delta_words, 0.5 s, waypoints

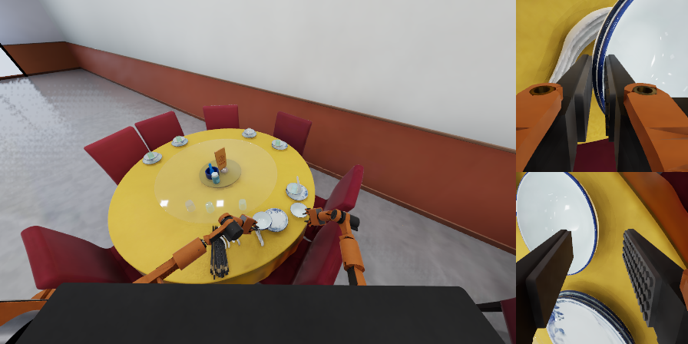R 293 877 537, -10 86 50, 18 51 -84, 35. L -6 860 460, 38 86 35, 51 -50 70, 8. Base. Camera 958, 0 68 73, 100 -1 0

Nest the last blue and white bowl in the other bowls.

R right 0 tipaway 0 open 2 L right 74 up 28 away 55 tipaway 3 cw 9 tipleft 4 close 7 B500500500
